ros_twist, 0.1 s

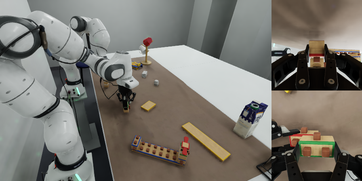R 324 -189 78, 2 2 -100, -30 -95 -2, 64. L 340 -139 39, -25 -79 -56, 95 -30 1, 32. Camera 146 -903 647, 28 80 -53, 95 -33 0

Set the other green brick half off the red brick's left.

right_twist: {linear: {x: -0.001, y: 0.000, z: -0.003}, angular: {x: 0.05, y: 0.00, z: 0.01}}
right_gripper: {position: 0.024}
left_twist: {linear: {x: 0.000, y: 0.000, z: 0.000}, angular: {x: 0.00, y: 0.00, z: 0.00}}
left_gripper: {position: 0.000}
